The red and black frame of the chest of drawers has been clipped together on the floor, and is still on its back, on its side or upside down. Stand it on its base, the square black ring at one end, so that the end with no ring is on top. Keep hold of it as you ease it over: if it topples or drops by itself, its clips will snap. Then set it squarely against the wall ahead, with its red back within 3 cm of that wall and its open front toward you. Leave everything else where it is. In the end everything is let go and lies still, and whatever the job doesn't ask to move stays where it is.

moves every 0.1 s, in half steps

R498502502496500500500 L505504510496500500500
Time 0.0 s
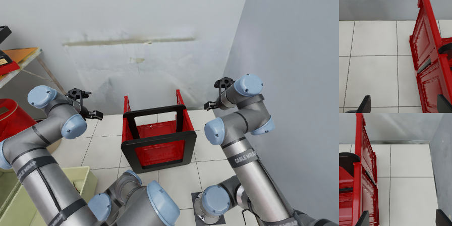C547 R560634377496586551600500507088 L395641366499589545600498506088

R498506502490498499500 L511510519494498500500
R496508504486498499500 L514514529490498499500
R496508504484498499500 L515514535488498499500
R496510504482498499500 L517516539488498499500
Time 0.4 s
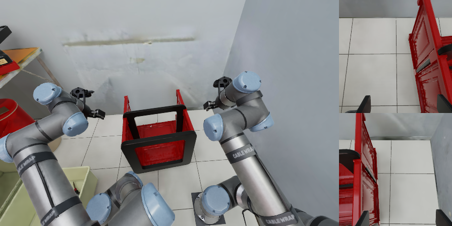C547 R560635377496588547600500508088 L397643369499591542600498507088

R494510506482498499500 L519516540488498499500
R496508504484498499500 L516512533490498499500
R494510504484498497500 L516512533490498499500
R492512505484498497500 L516512533488498499500
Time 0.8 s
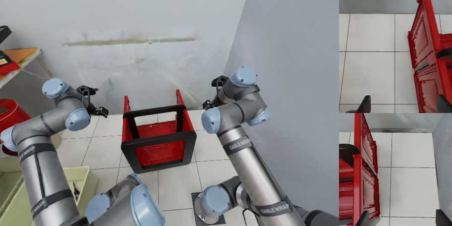C547 R559636378497591540600500509088 L399645373499593537600498507088

R490514505482498497500 L517514535488498499500
R488516505482498499500 L519516540486498499500
R486516505480498498500 L519516540486498499500
R486518505480498498500 L519516542486498501500
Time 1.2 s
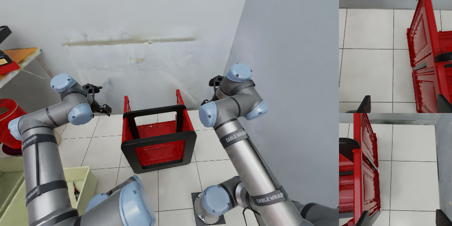C547 R558638378497594533600499510088 L401647378500595532600498508088

R490514505484498499500 L516512531490498501500
R488516505484498499500 L516512531490498501500
R484518505484498497500 L516514533488498499500
R482520505482498497500 L517514535488498499500
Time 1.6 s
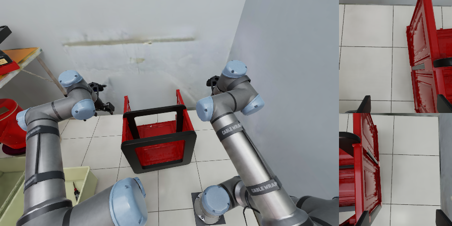C547 R556640379498596526599499510088 L403649382499596527600498509088

R477522506480498496500 L519516538486498499500
R475524506480498498500 L519516540484498499500
R477522506480498498500 L519516538486498499500
R475526506480498498500 L519516538486498499500
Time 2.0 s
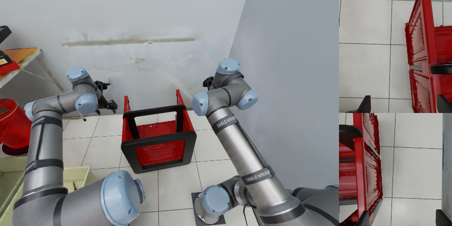C547 R553643380499598518599499511088 L405651386500598521599498510088

R473528506478498498500 L519518538486498499500
R471530508478498496500 L519518540484498499500
R469530508478498496500 L519518540484498499500
R467532508478498496500 L519518540484496499500
